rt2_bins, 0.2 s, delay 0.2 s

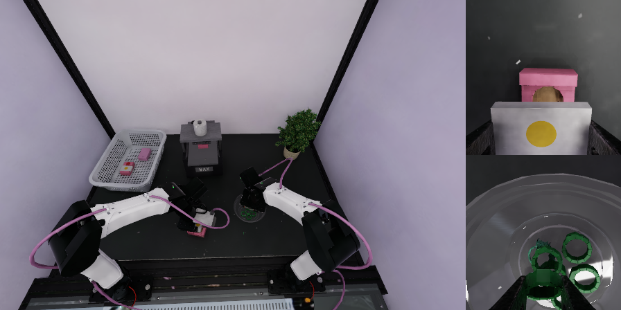R 280 -162 56, 26 10 -96, -31 -93 -18, 21. L 199 56 68, -1 -23 -97, -97 23 -4, 53. Camera -113 -54 847, 65 -4 -76, -4 -100 2

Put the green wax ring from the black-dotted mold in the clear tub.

0 128 128 128 128 128 128 144 127 127 122 128 128 127 124
